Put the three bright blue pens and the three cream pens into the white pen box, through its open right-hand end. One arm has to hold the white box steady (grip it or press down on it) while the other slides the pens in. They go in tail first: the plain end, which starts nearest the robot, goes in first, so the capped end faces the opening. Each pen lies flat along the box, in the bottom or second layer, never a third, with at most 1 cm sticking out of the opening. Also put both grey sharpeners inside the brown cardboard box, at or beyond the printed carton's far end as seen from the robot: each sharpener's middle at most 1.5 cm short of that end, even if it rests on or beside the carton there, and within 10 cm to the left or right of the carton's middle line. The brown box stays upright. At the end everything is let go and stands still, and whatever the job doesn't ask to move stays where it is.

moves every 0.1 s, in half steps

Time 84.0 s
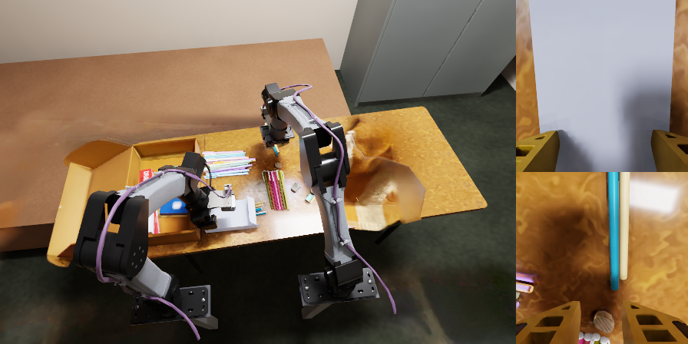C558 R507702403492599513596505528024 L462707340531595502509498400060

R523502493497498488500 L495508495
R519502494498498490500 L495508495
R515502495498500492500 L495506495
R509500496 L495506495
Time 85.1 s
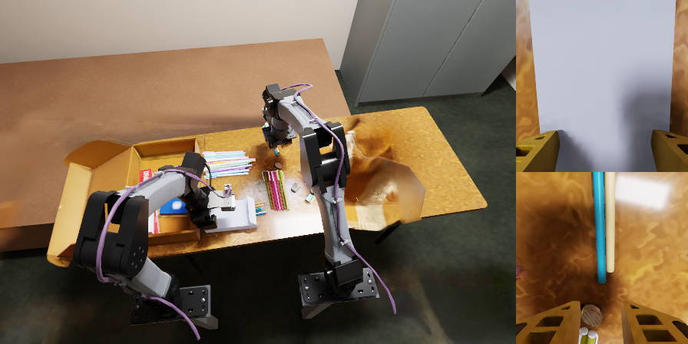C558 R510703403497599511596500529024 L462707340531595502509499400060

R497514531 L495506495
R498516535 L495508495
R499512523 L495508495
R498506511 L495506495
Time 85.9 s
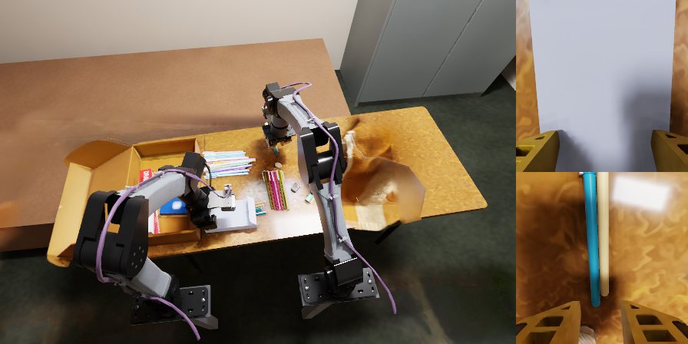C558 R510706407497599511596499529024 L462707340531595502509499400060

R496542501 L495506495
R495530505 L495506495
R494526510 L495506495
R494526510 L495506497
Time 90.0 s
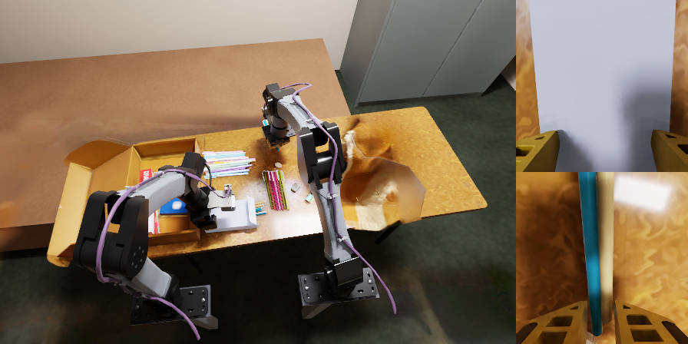C558 R510707407497599511595500530015 L462707340531595502509499400060

L495506495
L495506495
L495506495
R494490483500510500500 L495508495
R489480461500518500500 L495506495
R484472438500532500500 L495508495
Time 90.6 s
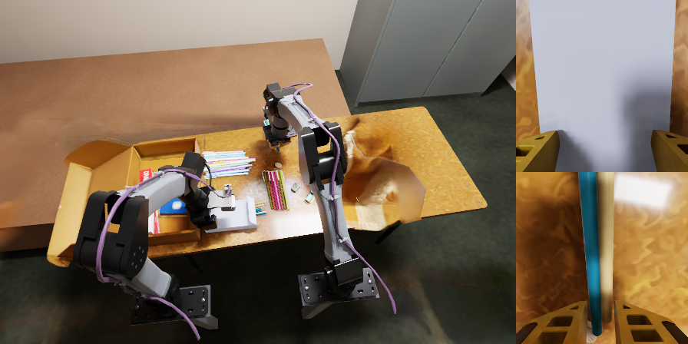C558 R511704404497599510597500526015 L462707340531595502509499400060

R479472427500544500500 L495506495
R468482423502550500500 L495508495
R470494421502556498500 L495506495
R477508425501558496500 L495506495
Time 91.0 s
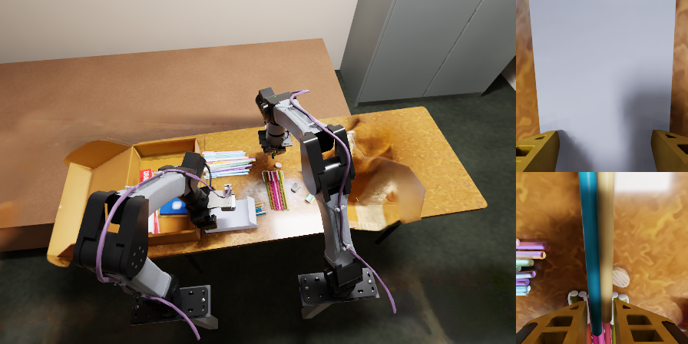C558 R506698391497599510600503506015 L462707340531595502509499400060

R483512434503562493500 L495506495
R487516441503564493500 L495506495
R487520441503564493500 L495508495
R487524443502564491500 L495506495
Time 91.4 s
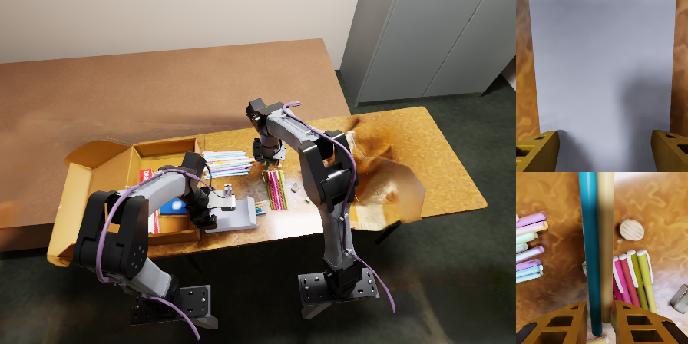C558 R502698381500600509598502480015 L462707340531595502509499400060

R489526443504562491500 L495506495
R492528446504562491500 L495506495
R494530448504562491500 L495506495
R498530453504564491500 L495506497
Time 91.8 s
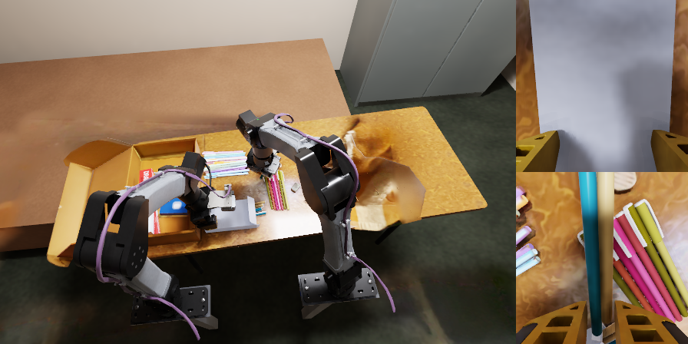C558 R498699372503600508589501455015 L462707340531595502509499400060

R500534455504564491500 L495508495
R502536456502564491500 L495506497
R505536460502562491500 L495508495
R509534467504558489500 L495506495
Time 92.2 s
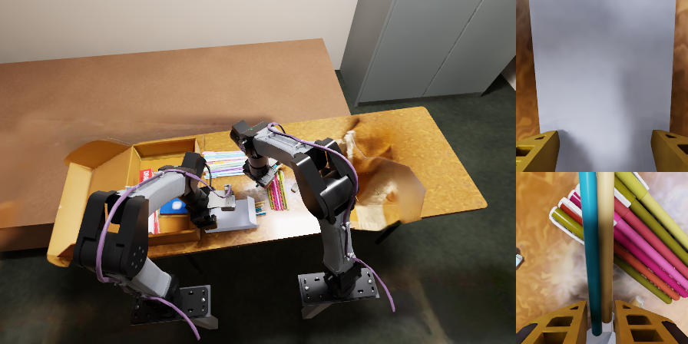C558 R497702366505600506573501432015 L462707340531595502509499400060

R510534471504554489500 L495506495
R511536477504540489500 L495508495
R514540482504526489500 L495508495
R515540486502516489500 L495506495
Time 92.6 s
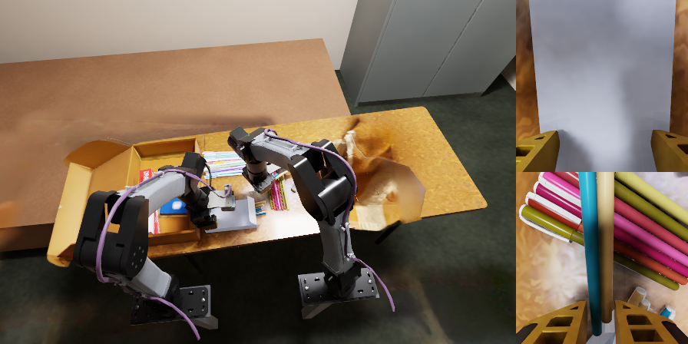C558 R496705364506600505561501420015 L462707340531595502509499400060

R516538488502510489500 L495508495
R514538491502506489500 L495506495
R516540490501504487500 L495506495
R516540490501502487500 L495506495
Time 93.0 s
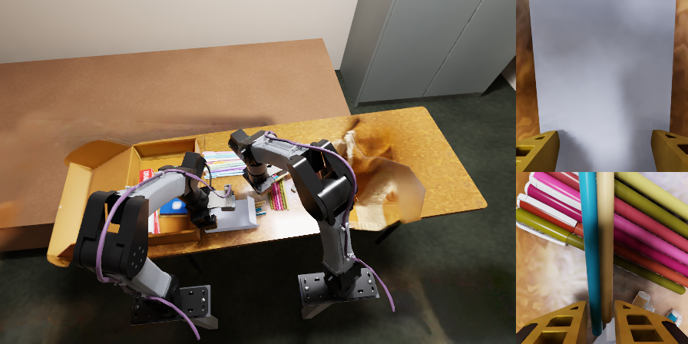C558 R496707364505600506559502419015 L462707340531595502509499400060

R516542490499502486500 L495506495
R516540488499502486500 L495506495
R518538488499502486500 L495506495
R517538486498502484500 L495506497
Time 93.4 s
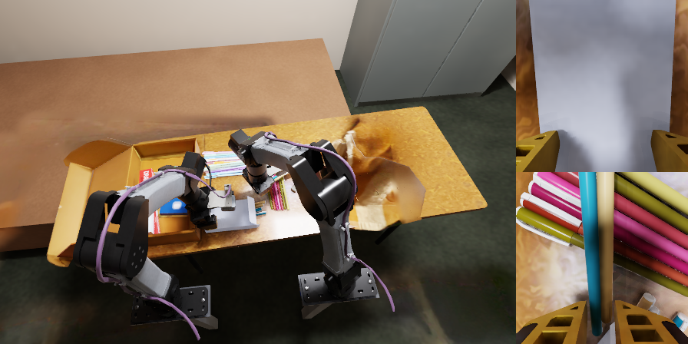C558 R496707364504600508559504419015 L462707340531595502509499400060

R519538485496502484500 L495506497
R519536485496502484500 L495506497
R522536487496502484500 L495506497
R520534487497502486500 L495506497
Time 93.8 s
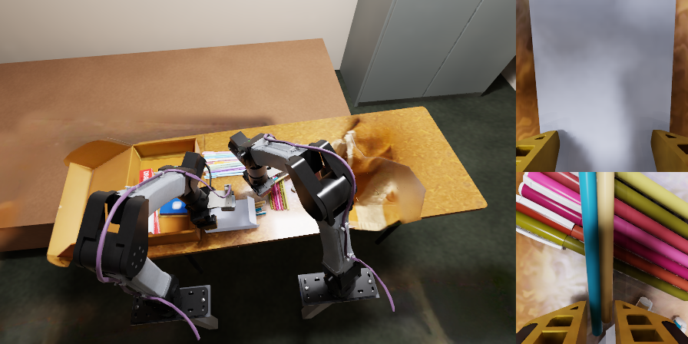C558 R497709363507599508558502419015 L462707340531595502509499400060

R514526491495502489500 L495506497
R507516494498502492500 L495506497
R502506500 L495506497
L495506497
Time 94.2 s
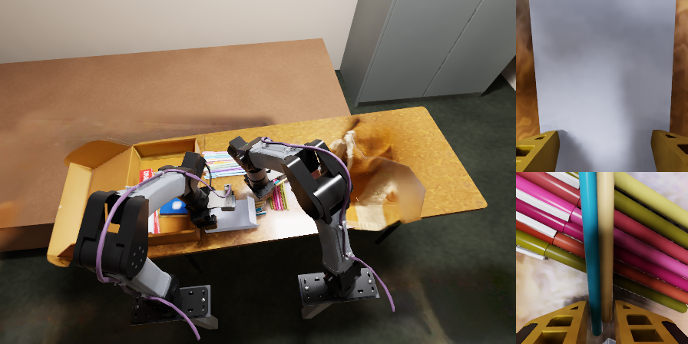C558 R498712363512599507558499418015 L462707340531595502509499400060

L495508495
L495506497
L495506495
L495506495
L495508495
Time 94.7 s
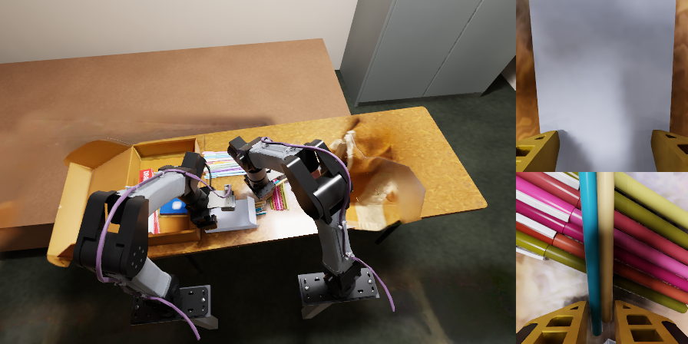C558 R498712363512599507558499418015 L462707340531595502509499400060

R500500500498500500516 L495506495
R500500500498500500516 L495506495
R500498500498500502510 L495506495
R498492500 L495508495
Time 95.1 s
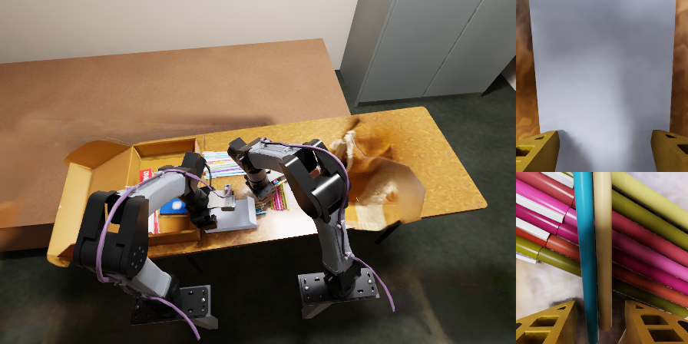C558 R499713362513599506558497418029 L462707340531595502509499400060

R498490502 L495506495
R496490501 L495508495
R503476505499498504500 L495508495
R508462508497498507500 L495506495
R523452519493498514500 L495506495
R537446528490498519500 L495506495
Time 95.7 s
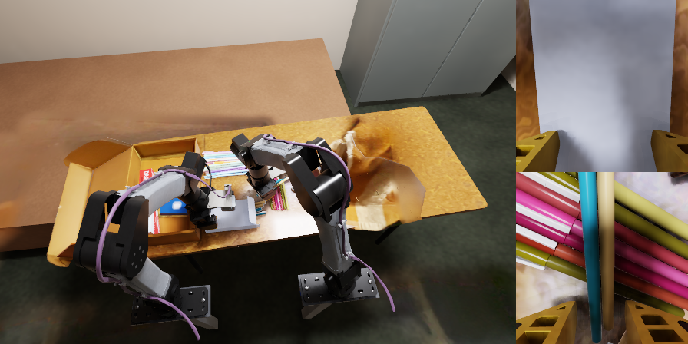C558 R501711365510599504557497418029 L462707340531595502509499400060

R551446536485498526500 L495506495
R551450534484494528500 L495506497
R543458525483492526500 L495506497
R530464516485488524500 L495506497
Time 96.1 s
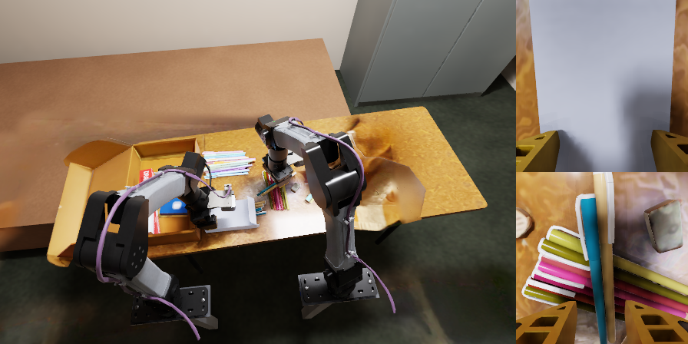C558 R511706373499600498554498416029 L462707340531595502509499400060

R513472503488488519500 L495506497
R510480500489490517500 L495506497
R510486498489492513500 L495506495
R511488502489492513500 L495506497
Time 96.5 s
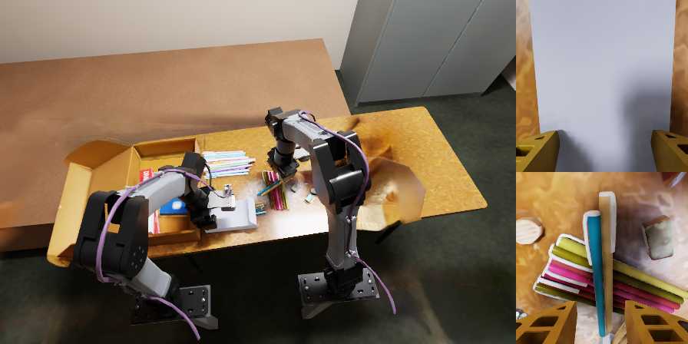C558 R513702374493600495557500418029 L462707340531595502509499400060

R513490505491494512500 L495506495
R513498501490496510500 L495506497
R509502496488496509500 L495506497
R508502498488496509500 L495506497
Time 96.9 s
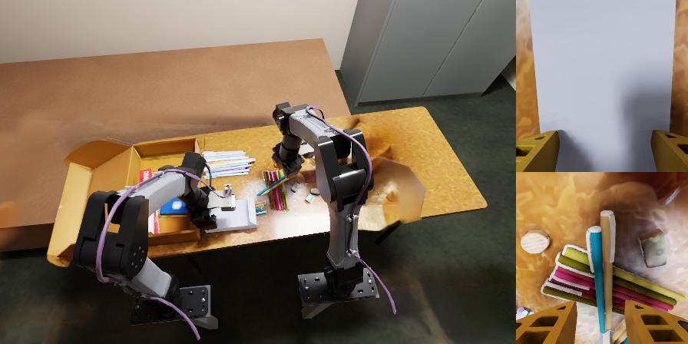C558 R516701376490599493557500418029 L462707340531595502509499400060

R506502501490496509500 L495506497
R503502497492496508500 L495506497
R501504494491496506500 L495506497
R498504492493496506500 L495506495
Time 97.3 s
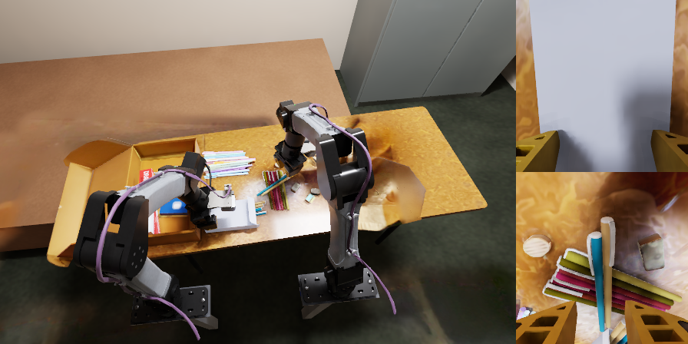C558 R517700377488599491557500418029 L462707340531595502509499400060

R496504493493496506500 L495506497
R496506493493498504500 L495506497
R499506494493498504500 L495506497
R499504494495498503500 L495506497
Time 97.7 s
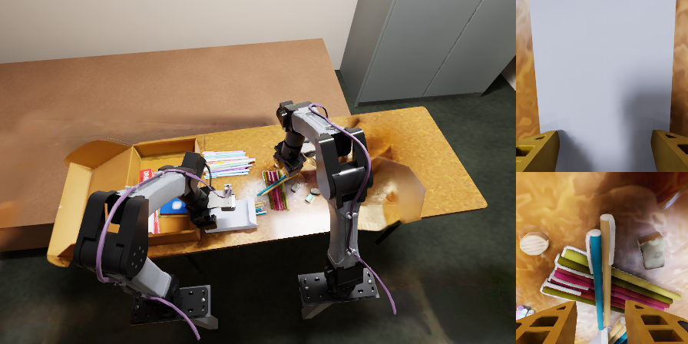C558 R517701377487599489558499419029 L462707340531595502509499400060

R499502496 L495506497
L495506497
L495506497
L495506495
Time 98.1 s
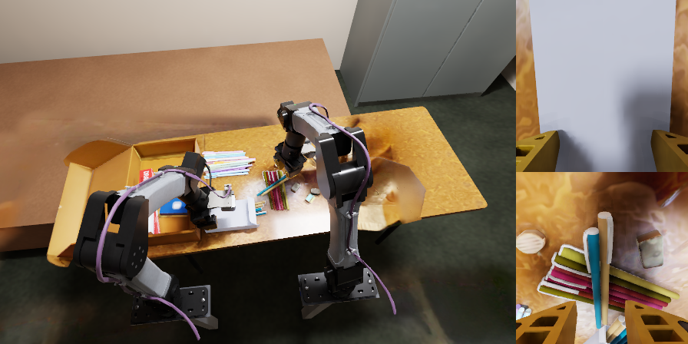C558 R517701376486598488559498419029 L462707340531595502509499400060

L495506497
L495506497
R510516510 L495506497
R523532519 L495506497
R533546527 L495506497
R535552535504498499500 L495506497
R520536532508496500500 L495506497
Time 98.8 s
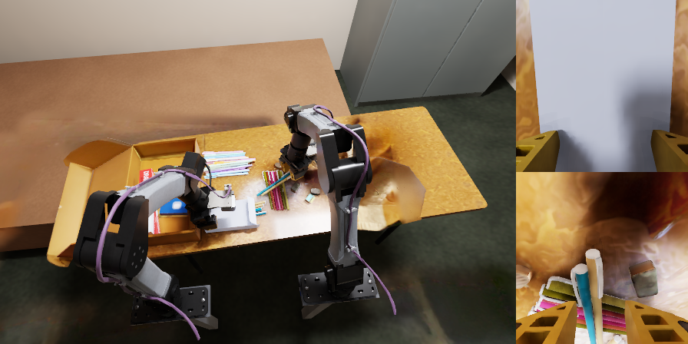C558 R522708378486598484558495419029 L462707340531595502509499400060

R506520527511496502500 L495506497
R499506521511496502500 L495506497
R498502517508496500500 L495506495
R499502515508498500500 L495506497
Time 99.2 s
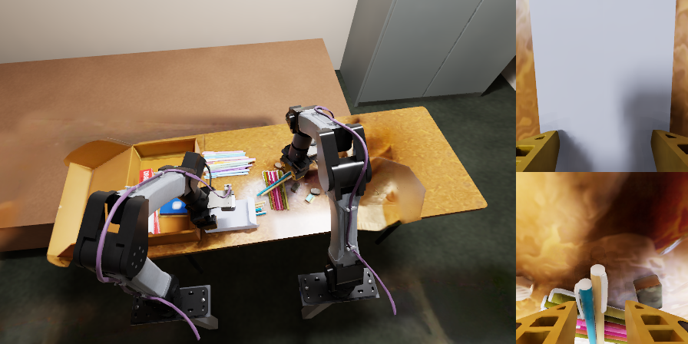C558 R522709379486598485559496419029 L462707340531595502509499400060

R499510515508498500500 L495506497
R499516513506500499500 L495506497
R499522506 L495506497
R500526502 L495506497
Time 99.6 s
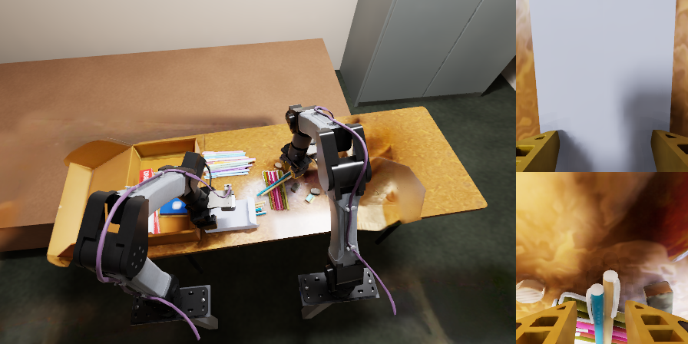C558 R522710381485598488559499420029 L462707340531595502509499400060

R502524498 L495506495
R501520496 L495506497
R502516491 L495506497
R502514489 L495506497
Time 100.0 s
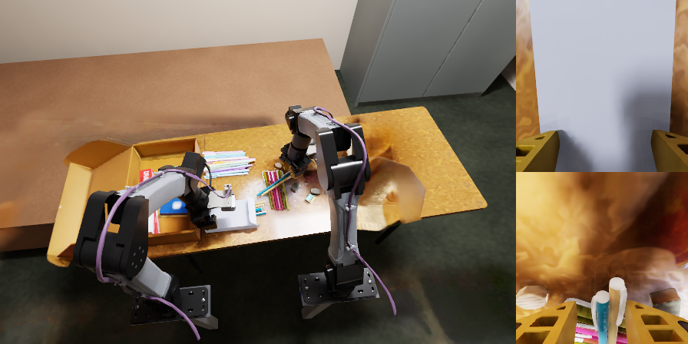C558 R522711382485598489559500420029 L462707340531595502509499400060

R502514489498500498495 L495506497
R504514489498500498495 L495506495
R504512491498500498490 L495506497
R503506495500500498490 L495506497
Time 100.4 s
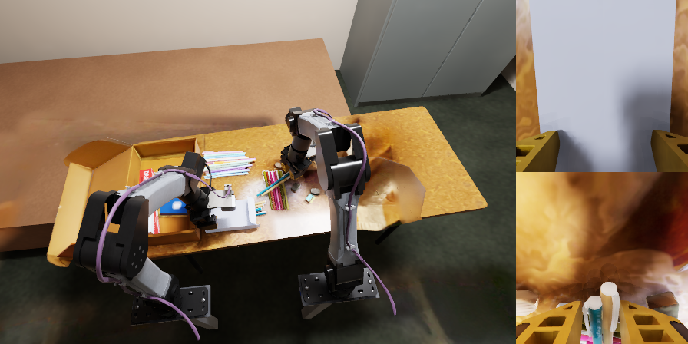C558 R522712381485598488559499420020 L462707340531595502509499400060

R500502500500500500490 L495506497
R500502500500500500491 L495506497
R502502500500500498492 L495506495
R502502500500500500495 L495506495
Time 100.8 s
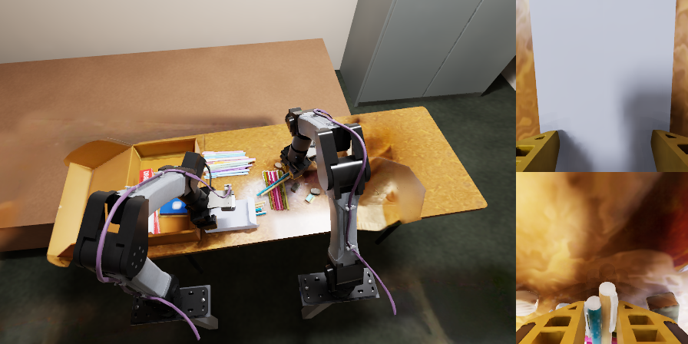C558 R522712381485598488559499420016 L462707340531595502509499400060

R502502500500500500505 L495506495
L497506495
L495506495
R500488500 L495506495
R502476500 L495506495
R510464506 L495506495
R520454514 L497506495
R517454512 L495506495
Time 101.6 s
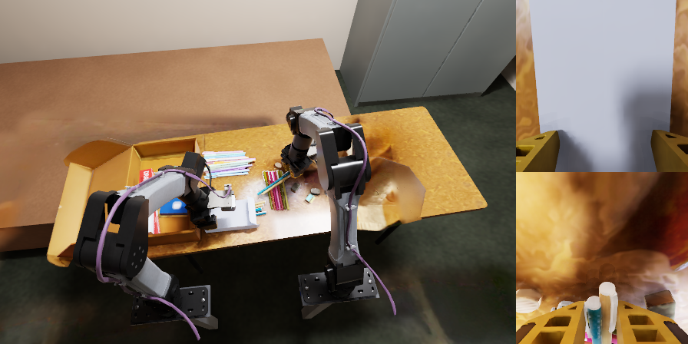C558 R523710382485598489559500419016 L462707340531595502509499400060

R514462509 L495506495
R508474498 L495506495
R503476495 L495506495
R502476500 L495506495
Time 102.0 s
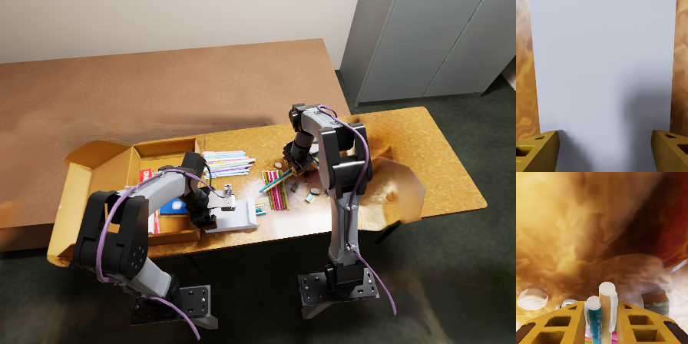C558 R524709382485598488559499419016 L462707340531595502509499400060

R502476500 L495506495
R502480502 L495506495
R502486500 L495506495
R502490500 L495506495
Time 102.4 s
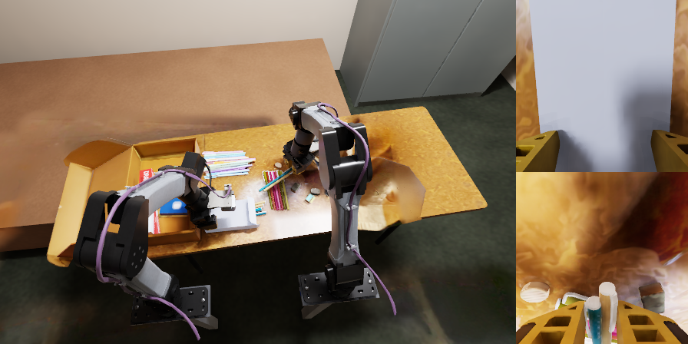C558 R524707382485598487560498420016 L462707340531595502509499400060

R502494502 L495506495
R502494502 L495506495
R501496504 L495506495
R501496504 L495506495
R501496504 L495506495
R500496502 L495506495
R500496502 L495506495
R500496502 L495506495
R500496502 L495506495
R500496502 L495506495
R498496502 L495506495
R507494486502510498500 L495506495
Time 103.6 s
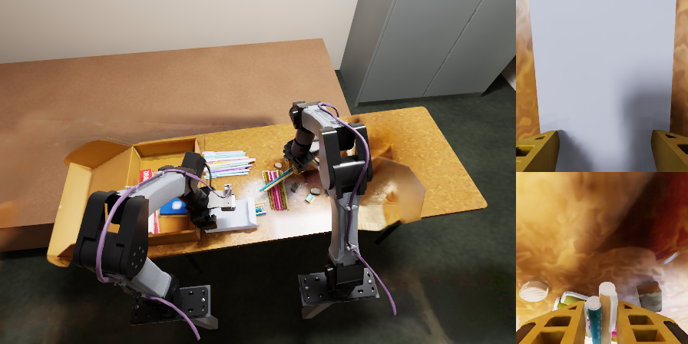C558 R524707382485598487560498420016 L462707340531595502509499400060

R513492468503520495500 L495506495
R523496439503536493500 L495506495
R526502426503548493500 L495506495
R520508452503540495500 L497506495
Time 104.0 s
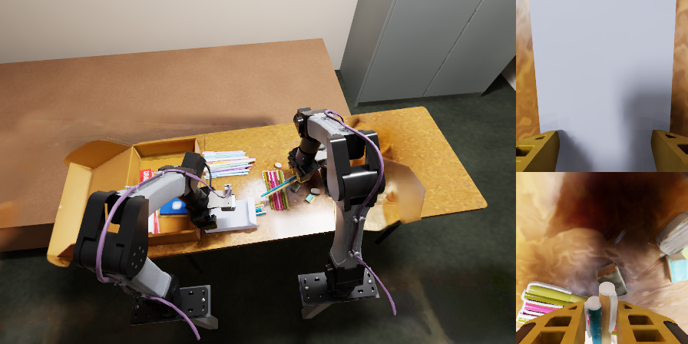C558 R528704371487599489548497413016 L462707340531595502509499400060

R517510457505544495500 L495506495
R514514452506548492500 L495506495
R512516454503540493500 L495506495
R509512451505542493500 L495506495
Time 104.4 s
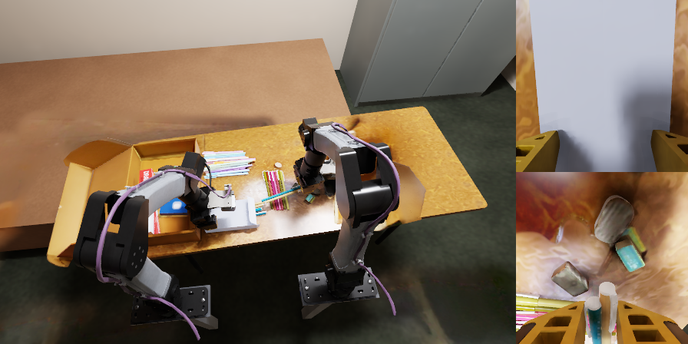C558 R531704363488599493531497405016 L462707340531595502509499400060

R506514455507544494500 L495506495
R506518455503536495500 L495506495
R499518469503530495500 L495506495
R491522486503524495500 L495506495
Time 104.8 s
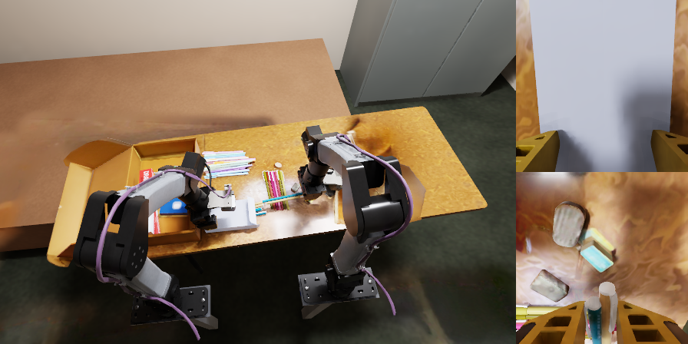C558 R533704356490599497515498401016 L462707340531595502509499400060

R484530485501516496500 L495506495
R483532488501512496500 L495506495
R487526495501508496500 L495506495
R491520498502506498500 L497506495
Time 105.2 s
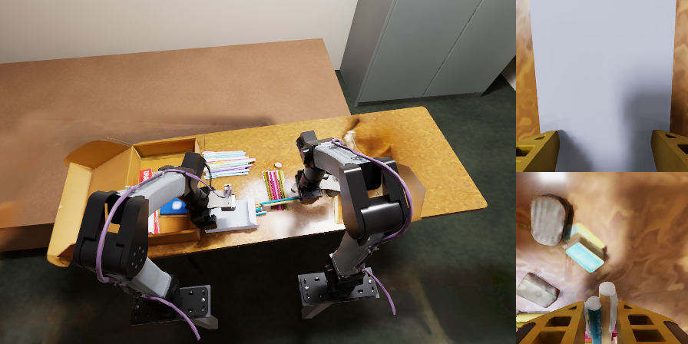C558 R532706355492600498511499401016 L462707340531595502509499400060

R485516499 L495506495
R478516495 L495506495
R472516492 L495506495
R472516492 L495506495
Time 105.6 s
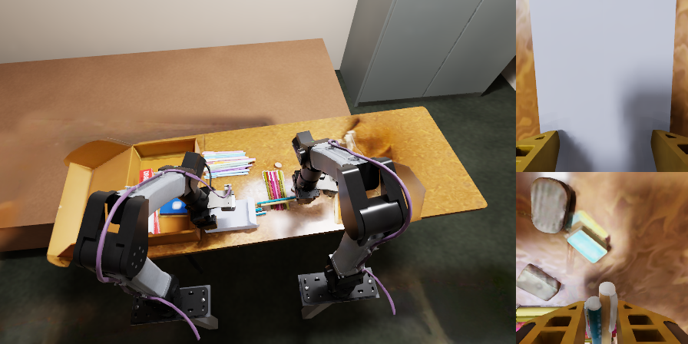C558 R529706355492600499511500401016 L462707340531595502509499400060

R478516493 L495506495
R478516495 L495506495
R478516495 L495506495
R477516497 L495506495
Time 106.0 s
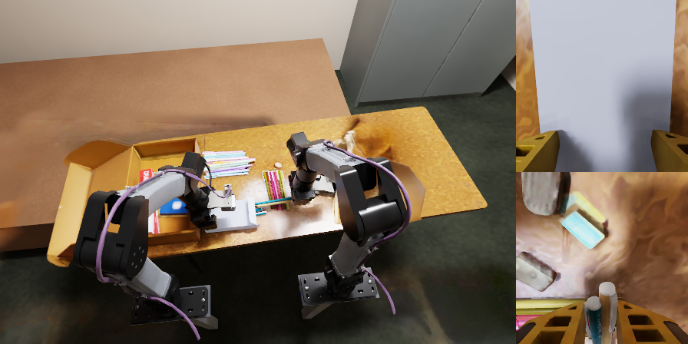C558 R526706354492600499511500401016 L462707340531595502509499400060

R483516498 L495506495
R490516500 L495506495
R492516502 L495506495
R492516502 L495506495
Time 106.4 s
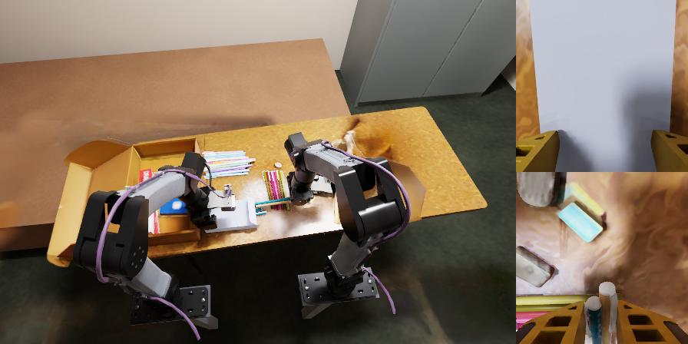C558 R525706354492600499510499401016 L462707340531595502509499400060

R492516502 L495506495
R492516502 L495506495
R494516499 L495506495
R498514498 L495506495
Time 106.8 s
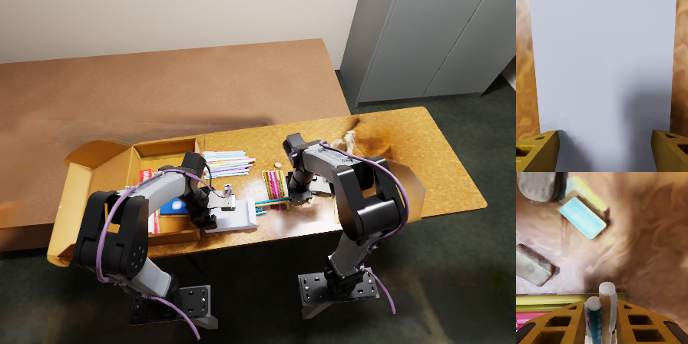C558 R524707354492600499509500400016 L462707340531595502509499400060

R501510496 L495506495
R501506496 L495506495
R501504496 L495506495
R501504496 L495506495
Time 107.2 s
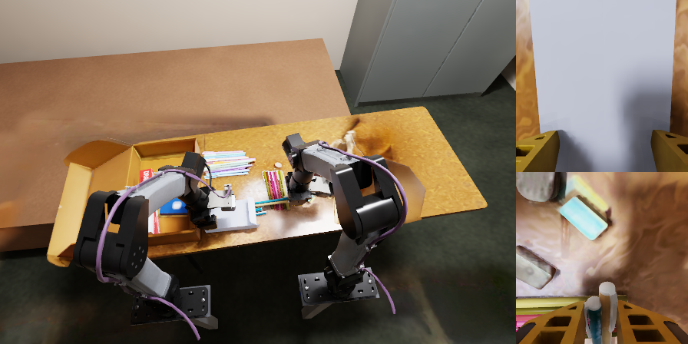C558 R524708355492600499509500400016 L462707340531595502509499400060

R501504496 L495506495
R501502496 L495506495
R501502496 L495506495
R501502496 L495506495
R501502496 L495506495
R501500496 L495506495
R501500496 L495506495
L495506495
R483500496 L495506495
R466500493 L495506495
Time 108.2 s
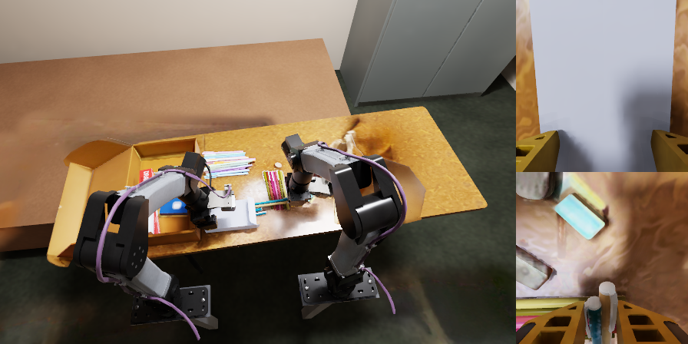C558 R523708354492600498510499400016 L462707340531595502509499400060

R450500495 L495506495
R444498498 L495506495
R442494507 L495506495
R440490514504506501500 L495506495
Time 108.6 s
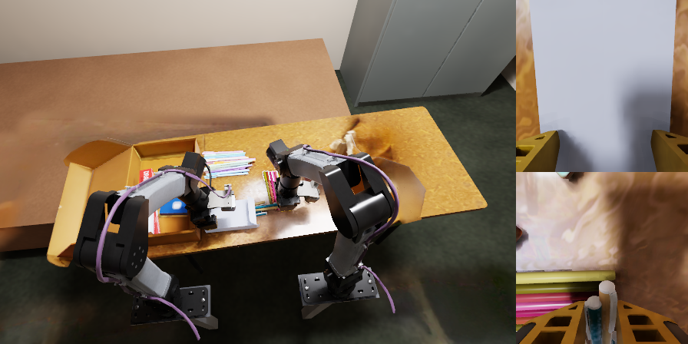C558 R515710350494600496512497401016 L462707340531595502509499400060

R438490516505506503500 L497506495
R440492516503506505500 L495506495
R442496517504506509500 L495506495
R442498517503504514500 L495506495
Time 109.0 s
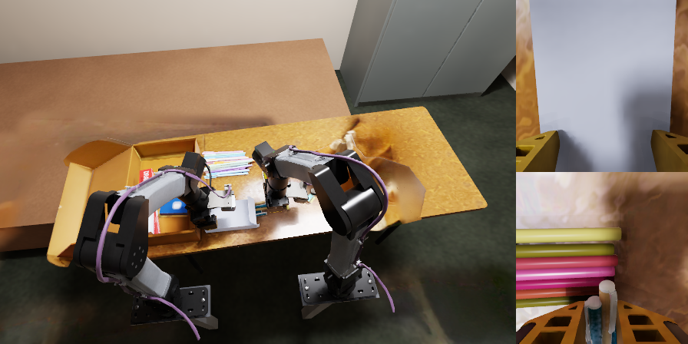C558 R507710350494600496512496401016 L462707340531595502509499400060

R453496519503504514500 L495506495
R451494519503502514500 L495506495
R451492519503500514500 L495506495
R451492519503498514500 L495506495
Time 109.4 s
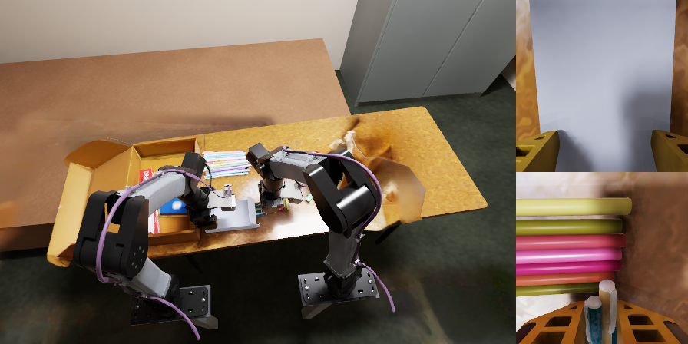C558 R503712350492600496513497401016 L462707340531595502509499400060

R459490518501498514500 L495506495
R463492517501500514500 L495506495
R460492515501498514500 L495506495
R456492516501496514500 L495506495
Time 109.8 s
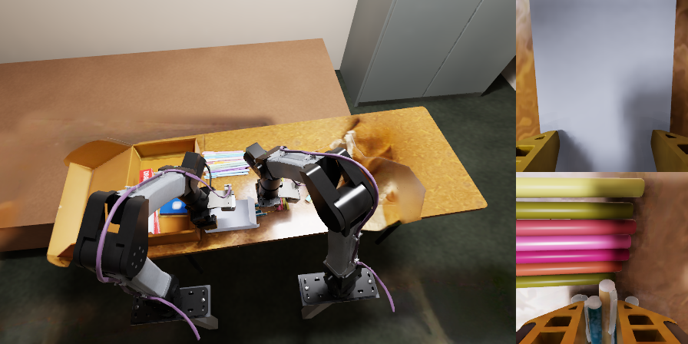C558 R501712351491600496514498401016 L462707340531595502509499400060

R454492515501496514500 L495506495
R456494514501496514500 L495506495
R464494512499498513500 L495506495
R468494513499500513500 L495506495
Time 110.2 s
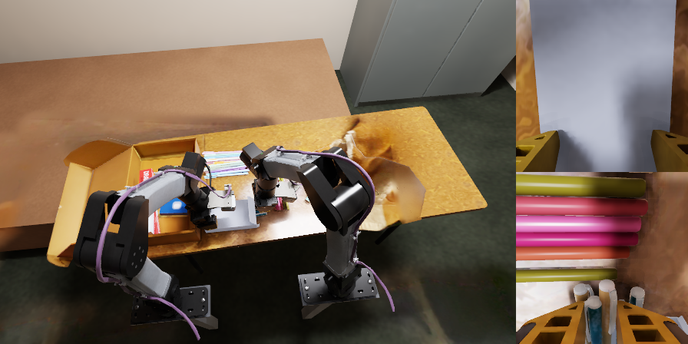C558 R498712351490599496516498401016 L462707340531595502509499400060

R470492513501500512500 L495506495
R474492512501500512500 L495506495
R474492512500500510514 L495506495
R474492512500500510512 L495506495
